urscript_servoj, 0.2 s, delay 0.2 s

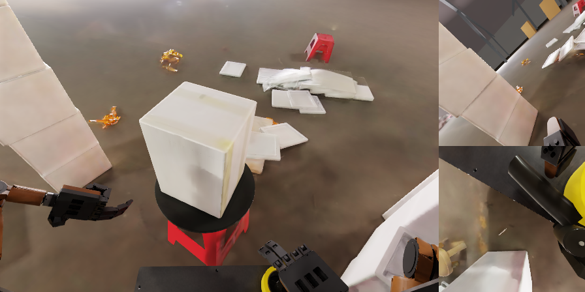R joints -95 87 144 79 -69 -119 -70, 213 -215 -87, -24 -3 -97, -95 23 22, 150, tips -93 -46 167, -183 -206 118, -159 -230 113, -37 -90 43, -19 -109 36. L joints -74 -80 -147 82 -72 -107 10, 563 505 -74, 87 30 -40, 30 -95 -6, 151, tips -94 46 167, -183 208 115, -159 232 111, -37 91 43, -18 109 35. Torso joints 256. Base. Head 0 46. Camera 95 3 690, 69 -2 -72, -1 -100 1
servoj([-1.6625, 1.5181, 2.5209, 1.3804, -1.1968, -2.0821, -1.2215]) # right
rq_move(0) # right
set_thumb([-0.093, -0.046, 0.167]) # right
set_index([-0.183, -0.206, 0.118]) # right
set_middle([-0.159, -0.230, 0.113]) # right
set_ring([-0.037, -0.090, 0.043]) # right
set_little([-0.019, -0.109, 0.036]) # right
servoj([-1.2880, -1.4009, -2.5729, 1.4275, -1.2616, -1.8712, 0.1755]) # left
rq_move(0) # left
set_thumb([-0.094, 0.046, 0.167]) # left
set_index([-0.183, 0.208, 0.115]) # left
set_middle([-0.159, 0.232, 0.111]) # left
set_ring([-0.037, 0.091, 0.043]) # left
set_little([-0.018, 0.109, 0.035]) # left
set_torso([0.256])
set_base([0.000, 0.000, 0.0000])
set_head([0.0003, 0.7985])

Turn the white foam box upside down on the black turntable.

servoj([-1.6564, 1.5209, 2.5003, 1.4418, -1.2142, -2.1240, -1.2831]) # right
servoj([-1.2969, -1.4077, -2.5804, 1.4254, -1.2752, -1.8831, 0.1529]) # left
set_index([-0.183, 0.207, 0.115]) # left
set_middle([-0.159, 0.231, 0.111]) # left
set_little([-0.019, 0.109, 0.035]) # left
set_base([0.000, 0.000, -0.0003])
set_head([0.0000, 0.7973])
